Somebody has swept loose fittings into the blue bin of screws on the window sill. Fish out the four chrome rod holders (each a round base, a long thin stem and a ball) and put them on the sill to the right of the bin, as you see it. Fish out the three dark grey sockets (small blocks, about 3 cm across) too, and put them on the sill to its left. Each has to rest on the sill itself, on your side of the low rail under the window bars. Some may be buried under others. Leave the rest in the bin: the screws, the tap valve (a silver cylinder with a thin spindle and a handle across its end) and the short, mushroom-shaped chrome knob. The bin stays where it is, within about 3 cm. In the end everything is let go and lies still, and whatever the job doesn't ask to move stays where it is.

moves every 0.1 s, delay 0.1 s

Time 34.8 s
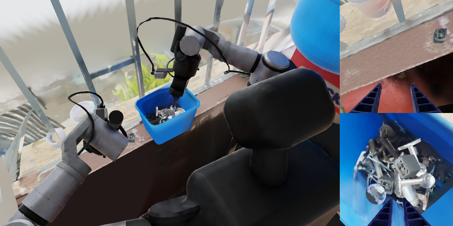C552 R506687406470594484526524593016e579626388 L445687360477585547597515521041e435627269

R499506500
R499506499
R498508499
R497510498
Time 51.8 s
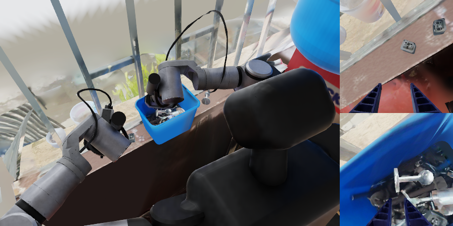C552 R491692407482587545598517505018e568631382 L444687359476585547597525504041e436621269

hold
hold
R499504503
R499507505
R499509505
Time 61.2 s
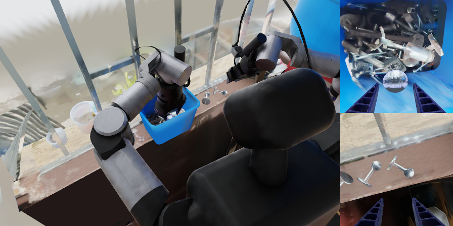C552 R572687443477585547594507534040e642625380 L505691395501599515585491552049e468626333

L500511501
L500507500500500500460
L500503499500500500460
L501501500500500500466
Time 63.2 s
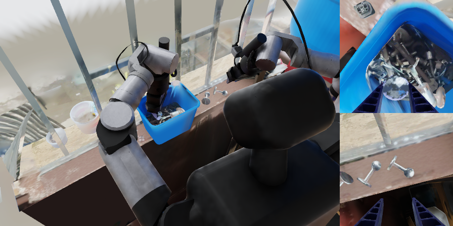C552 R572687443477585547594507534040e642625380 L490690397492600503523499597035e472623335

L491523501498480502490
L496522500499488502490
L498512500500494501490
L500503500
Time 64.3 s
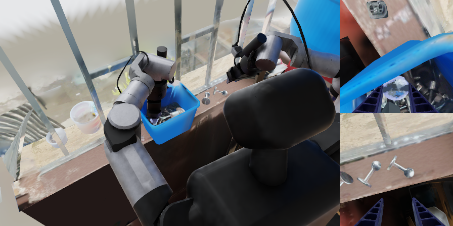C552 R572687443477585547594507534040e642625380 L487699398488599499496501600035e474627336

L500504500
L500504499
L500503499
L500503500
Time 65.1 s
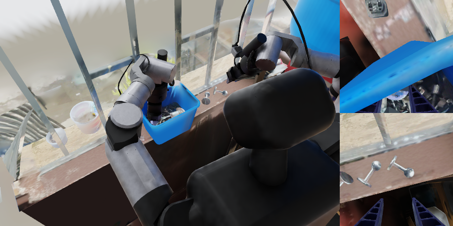C552 R572687443477585547594507534040e642625380 L487703398488599499496501600035e475627337

hold
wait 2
L500499500500500500514
L500499500500500500509
L500499500500500500507
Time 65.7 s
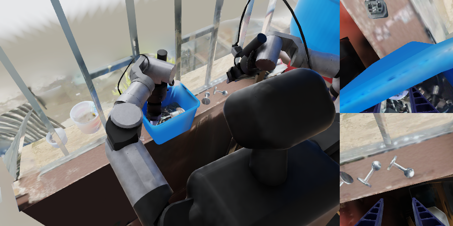C552 R572687443477585547594507534040e642625380 L487703398488599499496501600040e475627337

hold
hold
hold
R488493493499496498500
R477487486498492496500
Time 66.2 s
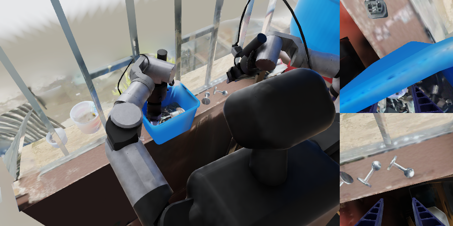C552 R571686442477586546593506535040e641625380 L487702398488599499496501600044e475627336

R461478480497484493500 L503485498
R453474475495477490500 L505471496501501500500
R450475474494473490500 L509460490507505499500
R453478476494472490500 L511457483511509498500
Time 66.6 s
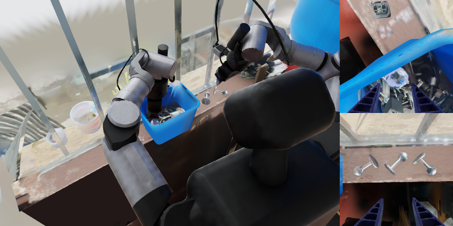C552 R555678433477591534580498560040e626624387 L487694396488599501497499600044e472623334

R455483476493472492500 L509458477513513498500
R456486476493472493500 L506461473514514498500
R456492477493471494496 L499461467516516500500
R454497476493471495500 L495461463518518502500
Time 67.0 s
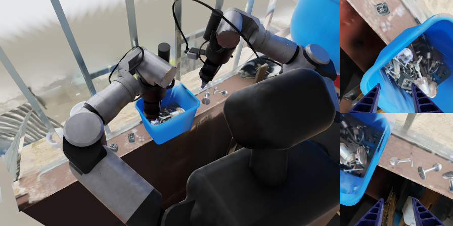C552 R535672422478596514545498589039e604622391 L488677386493597522513479597044e455613317

R454511476492472497500 L485469455517519506500
R453522476492472499500e449500489 L478477448515520509500
R465534482493477499500e462507490 L468502454510519512500
R476540489496482500500 L459523463506517515500e489509433
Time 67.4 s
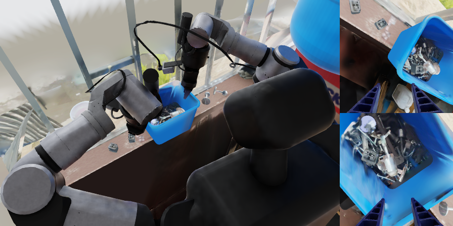C552 R516678411479598493502507600037e583622388 L479665368493588546542460582044e441608287

R487536493497491500500 L452536475500515517500e494512455
R493528496 L449538486497513517500
R497514499 L452536493495510514500
R500505499 L454533496494507511500
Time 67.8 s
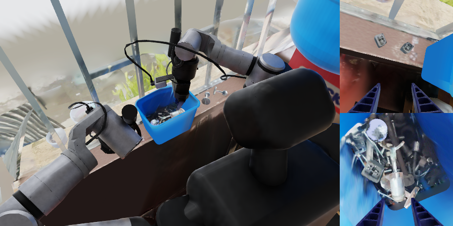C552 R510691408480597487490511599037e576628386 L458677360482585550568474568044e439611269

L464523500497504507500
L474517499498502504500
L488509500
Re501494500 L496503500
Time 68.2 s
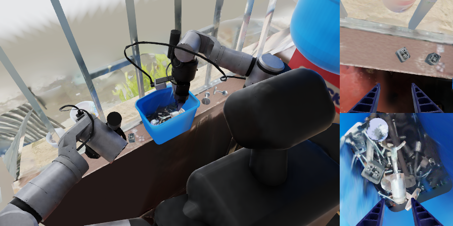C552 R510692408481597487490511599037e576628386 L445686360477585548575484565044e438613267

Re501494500
R501499502
hold
hold
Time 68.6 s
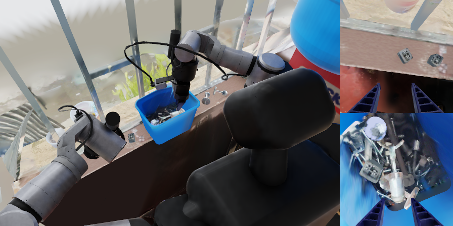C552 R510692408481597488490510599037e576627386 L444686360476585548574484565044e438613267

hold
hold
hold
hold
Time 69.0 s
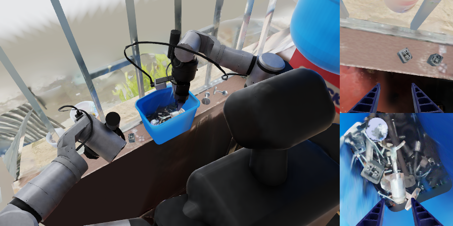C552 R510692408481597487490511599037e576627386 L444686360477585548574484565044e438613267

R500504500500499500500
R500508499
R500511498499499500500
R500507498
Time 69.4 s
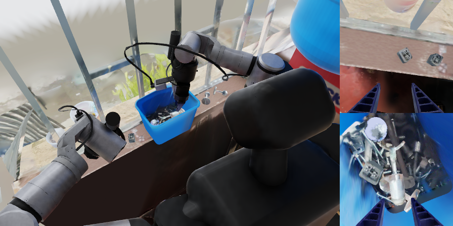C552 R510693408480597487489511599037e576628387 L444686360477585548574484565044e438613267

R499507498
R499509498
R499511498
R498511498
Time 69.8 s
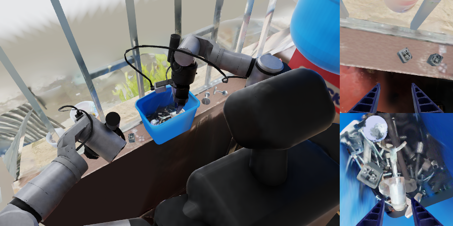C552 R509696408480597487488511599037e576629387 L444686360477585548574484565044e438613267

R498511498
R499511498
R499510498
R499506498500500500464
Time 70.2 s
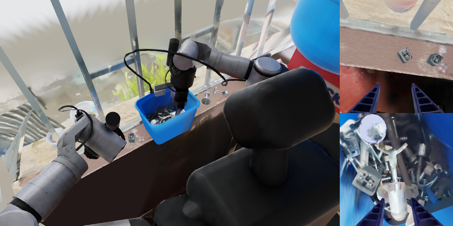C552 R508700407480597487488511599037e576631386 L444686360477585548574484565044e438613267

R500503499500500500464
R501501500500500500478
R501501499500500500478
R501501499500500499478
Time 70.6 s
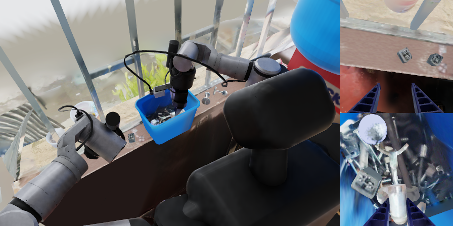C552 R508701407480597487488511599023e576632386 L444686360477585548574484565044e438613267

hold
hold
hold
hold
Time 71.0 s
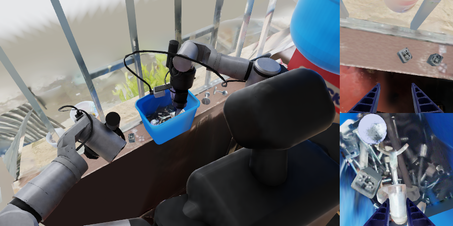C552 R508701407480597487488511599023e576631386 L444686360477585548574484565044e438613267

R499492501502497501490
R497483503505495502490
R488479511512488506490
R481480516517481508490
R479494516519479507490
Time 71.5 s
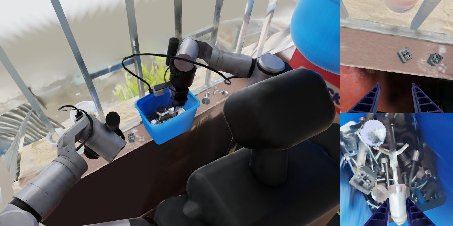C552 R506696410477597496475498597023e578629387 L444686360477585548574484565044e438613267

R479507517520479507490
R487515510513486504490
R494517504506494502490
R497510502502498501490
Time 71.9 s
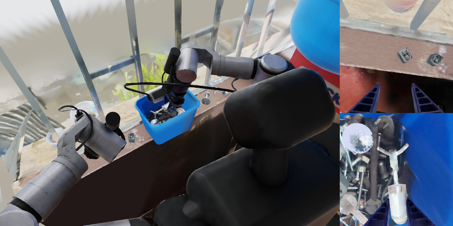C552 R499699416469594512454474585023e581630388 L444686360477585548574484565044e438613267

R499503500
R498498500
R498498500
R498498500
R499498500
R499498500
R499498500
hold
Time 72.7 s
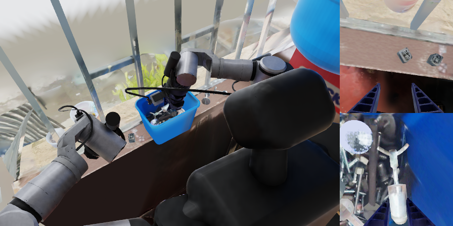C552 R499701416468594512453473584023e581632388 L444686360477585548574484565044e438613267

R500502500
R500504500
R500504500
R500506500
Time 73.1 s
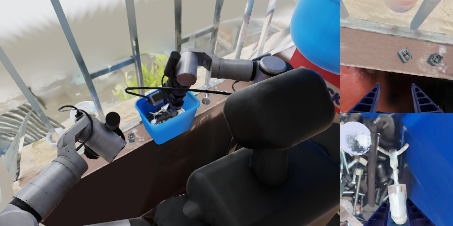C552 R498701416468594513453473584023e581632388 L444686360477585548574484565044e438613267

R501507500
R502506500
R501505500
R501506500
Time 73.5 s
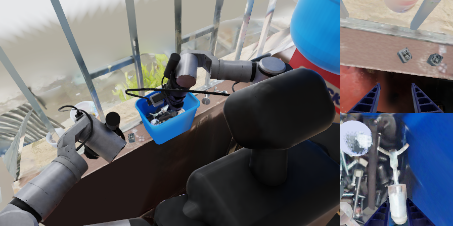C552 R498703416468594512453473584023e581633388 L444686360477585548574484565044e438613267

R501506500
R501505500
R501504500
R501503500
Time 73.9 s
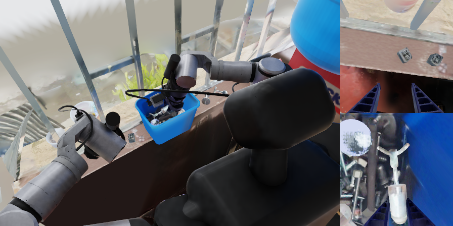C552 R498704416468594513453473584023e581633388 L444686360477585548574484565044e438613267

R501503500
R501502500
hold
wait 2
R501501500500500500514
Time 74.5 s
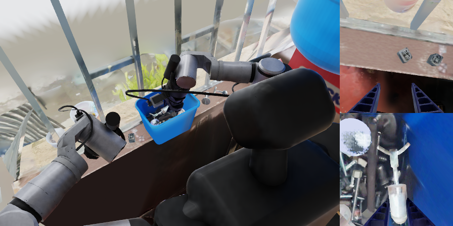C552 R498704416468594513453473584023e581633388 L444686360477585548574484565044e438613267

R501500500500500500509
R500499500501500500506
hold
hold
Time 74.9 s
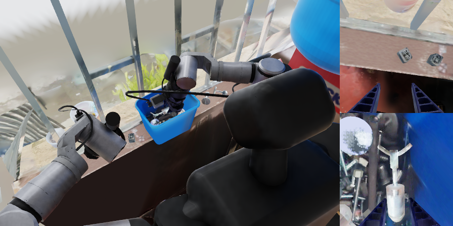C552 R498705416468594513453473584032e581633388 L444686360477585548574484565044e438613267

hold
R500487498499504499489
R501476496497508498489
R500469495496516496494
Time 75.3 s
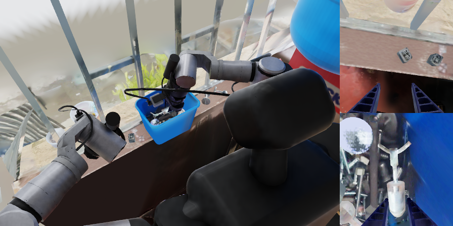C552 R499701416470595513456475586024e579631388 L444686360477585548574484565044e438613267

R501468494495524494500
R504471492496526494500
R509475493496527493500
R515482494497527493500
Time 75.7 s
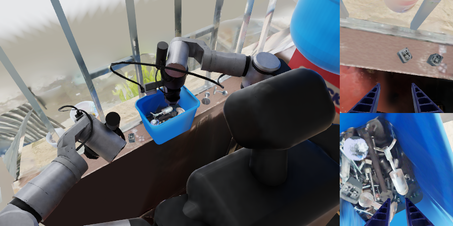C552 R501690413484598514487484598021e571624384 L444686360477585548574484565044e438613267

R520486496498527494500
R525499499499526493500
R526509501500526493500
R519517503500517495500
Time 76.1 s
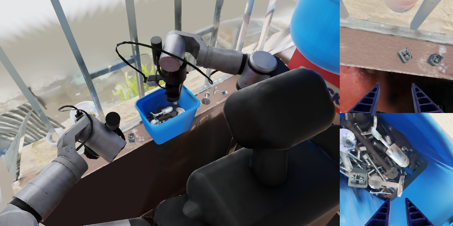C552 R510686411499599515526486595021e567621381 L444686360477585548574484565044e438613267

R510519504500509497500
R504512502500504499500
R501504501
hold
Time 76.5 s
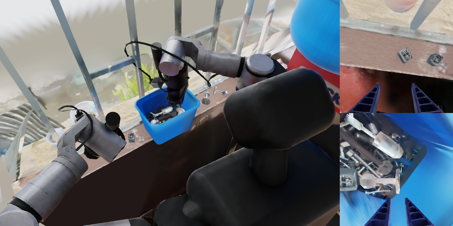C552 R514691412505599514537485592021e567624381 L444686360477585548574484565044e438613267

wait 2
R500505501500500501494
R500508502499500502494
R501509503499499502500
R500506502
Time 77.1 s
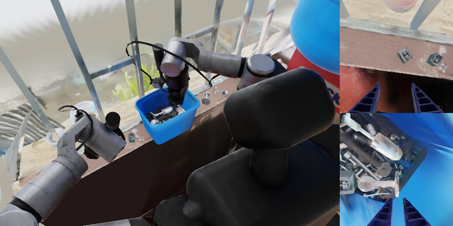C552 R514694413503599514538486592016e568625382 L444686360477585548574484565044e438613267

R500506500
R499508500e498498499
R500510501e498498499
R502508504
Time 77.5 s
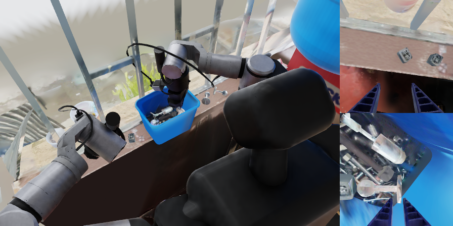C552 R514697413502599513537487592016e569625383 L444686360477585548574484565044e438613267

R501508502
R501510501
R501509501
R501505500500500499484
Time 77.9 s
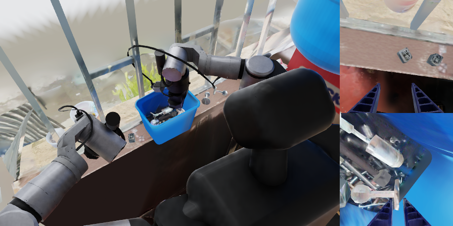C552 R515700414502599513537487592016e569626383 L444686360477585548574484565044e438613267

R500502500500500499484
R500501500500500500494
R500501500500500500494
R500501500500500500494
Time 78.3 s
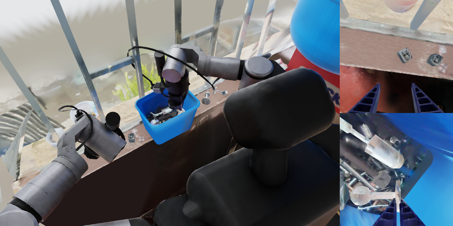C552 R514701414502599513537487592006e568627383 L444686360477585548574484565044e438613267

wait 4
R502491500
R504482500
R506466500500501503494
R507455499501502505495
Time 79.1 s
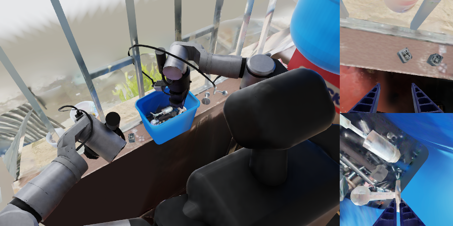C552 R516697414502599513538487592006e570624383 L444686360477585548574484565044e438613267

R504450500502502507495
R499450499502501507494
R496456500501501506495
R494463500501501505495
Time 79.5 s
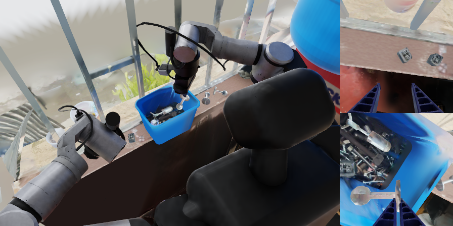C552 R518678414494599515541488590006e578615385 L444686360477585548574484565044e438613267

R496479501
R498492500e499491497
R500498499e499494498
R501497501
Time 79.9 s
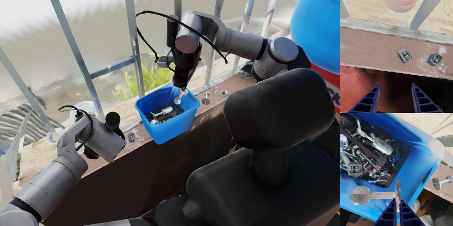C552 R516671414491598516543490590006e578611384 L444686360477585548574484565044e438613267

R500498500
R500498500
R499498499
R499498499
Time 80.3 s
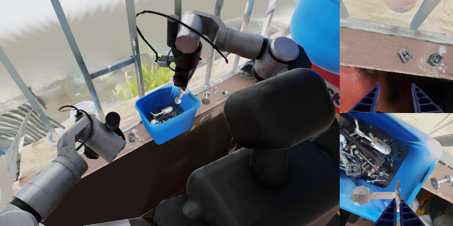C552 R517671415492598516543489590006e578610384 L444686360477585548574484565044e438613267

hold
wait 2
R500486496501503500495
R500473492502505501495
R509459500505510503495
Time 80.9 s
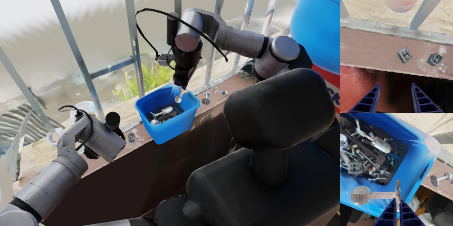C552 R517667413492598517545488588006e579608383 L444686360477585548574484565044e438613267

R520453510507514503495
R533470525508517505495
R542491536508519506495
R548511540507521505495
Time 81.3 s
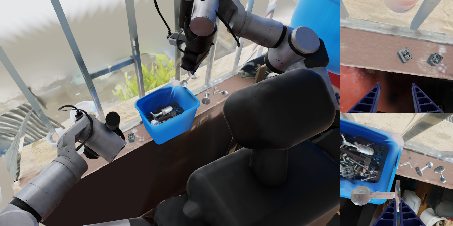C552 R527652420490595529565484575006e588602383 L444686360477585548574484565044e438613267

R546521537507522505495
R546530534506522505495
R544534532504522505495
R543538530503522504495
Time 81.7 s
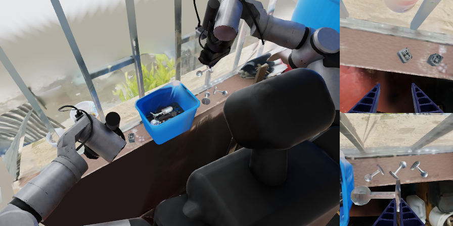C552 R546660436494591541587485547006e606605387 L444686360477585548574484565044e438613267

R542540528502522504494
R540543526501521503495
R540545527501520502495
R538547526500518501495
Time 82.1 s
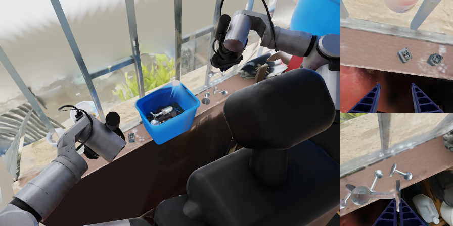C552 R563676448502589545598490516006e616612388 L444686360477585548574484565044e438613267

R537549525500517501495
R534551524500512501495e506529504
R532552523500508500495e505531504
R525549520500504500495
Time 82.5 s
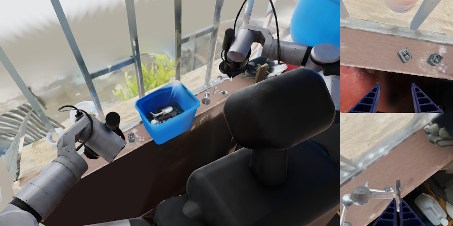C552 R578697459510589545600491496006e618622390 L444686360477585548574484565044e438613267

R520545517
R515536511
R511527507
R505517504
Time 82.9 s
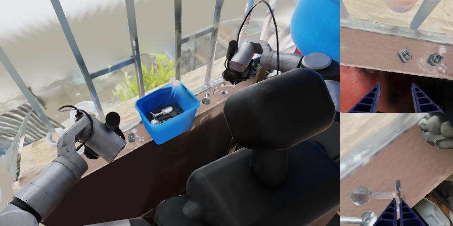C552 R584713466510589545599492494006e618631390 L444686360477585548574484565044e438613267

R504512502
R502506501
R502506499
R503506498
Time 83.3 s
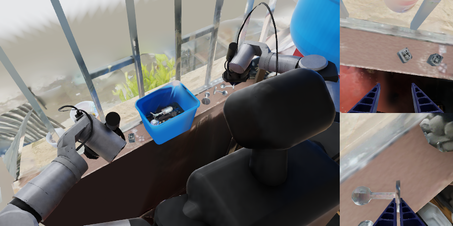C552 R585715467510589545599492494006e617632391 L444686360477585548574484565044e438613267

R503505498
R503505497
R503505497
R503505498
R503505498
R503505497499501499522 L511494507
R503505497499500499522 L523489514
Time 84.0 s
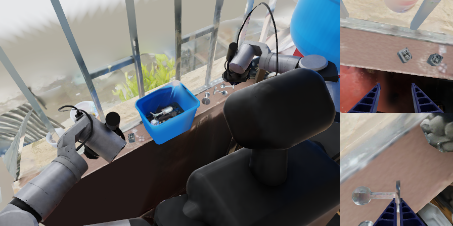C552 R585715467510589545599492494009e617632391 L445686360477585547574484565044e438614269

R502504498499500500515 L535480528
L542477536
R502487497500498500500 L547475541500501500505
R502473493500496501500 L548477539498501499505e516511568
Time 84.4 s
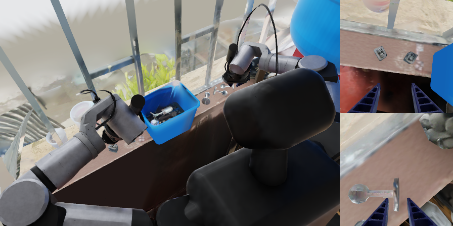C552 R586716466510589544599491494026e619632390 L460680371477586546574485565045e439616287

R503459488501485504508 L551482536492501496505e526509570
R505452483502474507508 L554488532487500492500
R509453483504473507510 L551495528484500491500
R508458483505474507507 L547503523483500491500
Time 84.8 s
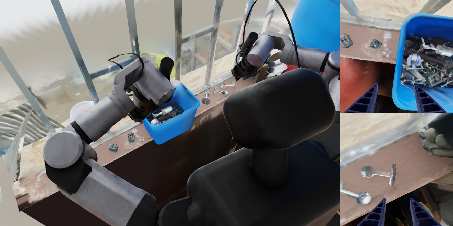C552 R589699461493588546598497520035e634622384 L483674385485593533575489566050e451619315

R507468486504482505500 L539514520483499491500
R506475490503491503500 L534521519484499491500
R500488494501495501500 L523532516486499492500e540508527
R500496499 L516538515488499493500e538511522
